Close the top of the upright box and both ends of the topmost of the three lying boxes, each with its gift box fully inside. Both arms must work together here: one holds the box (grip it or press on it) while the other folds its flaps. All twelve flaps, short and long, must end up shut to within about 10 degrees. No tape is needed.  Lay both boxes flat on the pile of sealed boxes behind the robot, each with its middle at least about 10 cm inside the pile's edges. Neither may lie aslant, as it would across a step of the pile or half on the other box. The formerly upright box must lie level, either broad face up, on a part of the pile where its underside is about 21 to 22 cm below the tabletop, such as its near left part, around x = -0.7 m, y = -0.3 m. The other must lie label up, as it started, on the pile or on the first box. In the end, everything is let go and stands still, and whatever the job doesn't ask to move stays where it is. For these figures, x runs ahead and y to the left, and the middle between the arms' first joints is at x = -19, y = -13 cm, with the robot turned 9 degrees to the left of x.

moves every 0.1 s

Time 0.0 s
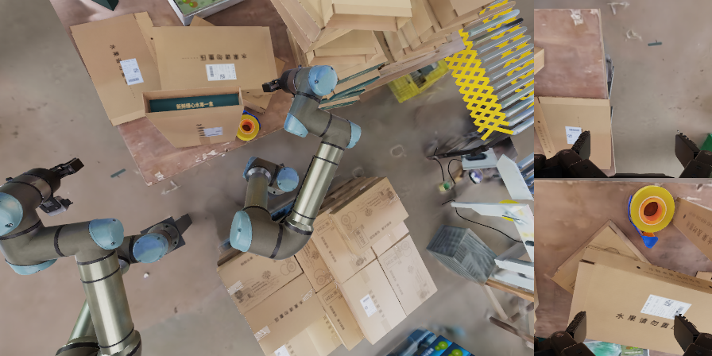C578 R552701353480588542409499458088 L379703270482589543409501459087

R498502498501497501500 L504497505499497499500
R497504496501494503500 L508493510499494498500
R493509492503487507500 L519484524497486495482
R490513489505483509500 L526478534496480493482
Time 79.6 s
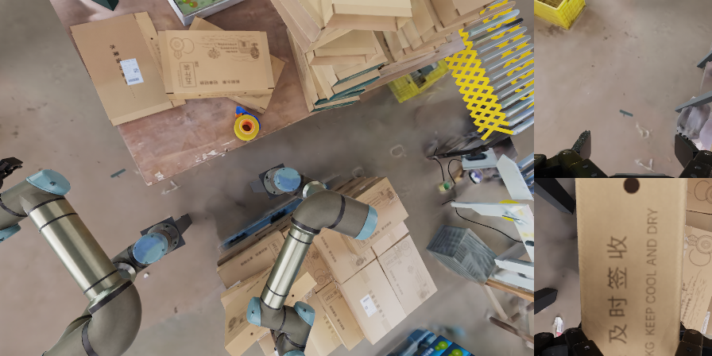C578 R558752112500600501558501419072 L329724264473594521562500578086

R543518446499514500490
R539516450499513501490
R535514455499512501490
R527510465499509500490
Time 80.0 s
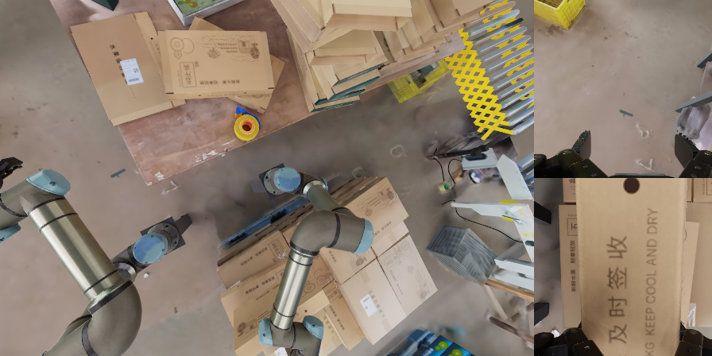C578 R572759094500600501545501410072 L329724264473594521562500578086

R523508470500508500490
R514505481500505500490
R510503486500503500490
R502500495
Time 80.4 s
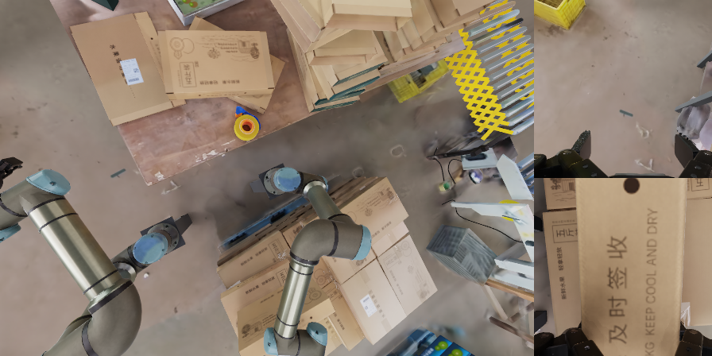C578 R577761088500600501539501408072 L329724264473594521562500578086

R501499496
R499498499
R499498498
R499498498
R499498498
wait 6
R502501497498501500490
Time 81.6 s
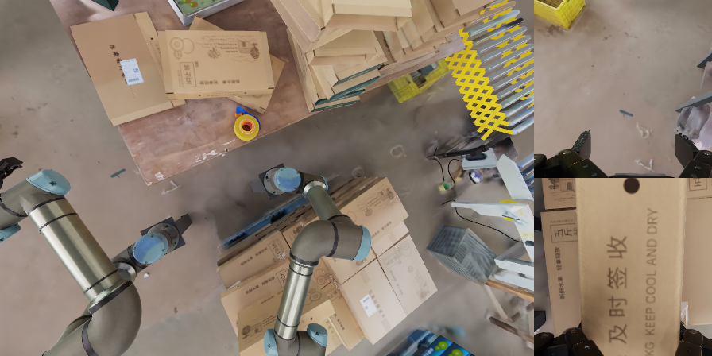C578 R577761087500600501539500408072 L329724264473594521562500578086

R503502493497501500490
R508506483494500499490
R513509476492499497490
R517514466488500496490
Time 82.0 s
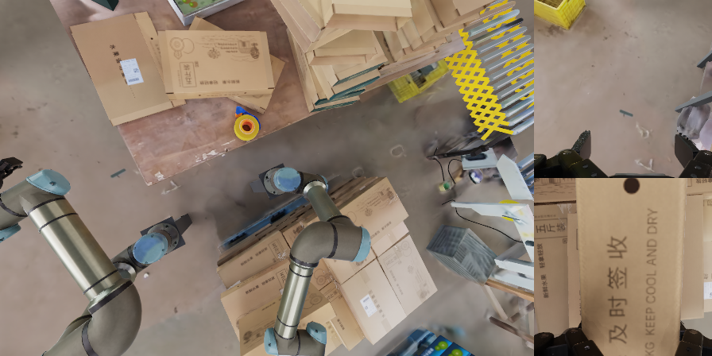C578 R580762080502600492539492408072 L329724264473594521562500578086

R518516464488500496490
R518516464487500496490
R517516466487500496490
R509516483487501496490
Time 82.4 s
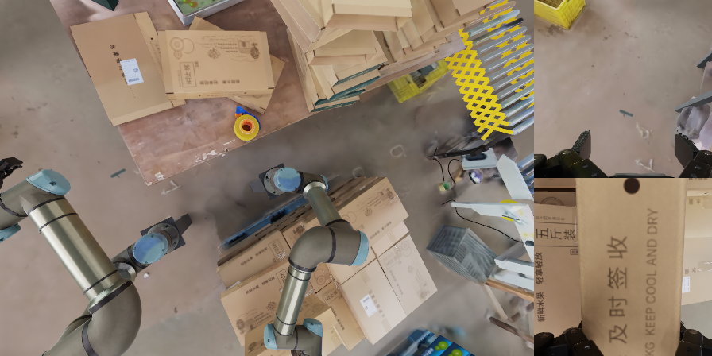C578 R584767068506597477538477410072 L329724264473594521562500578086

R502518499488501497490
R494518519489500497490
R490514522487500497490
R500500500500500500490
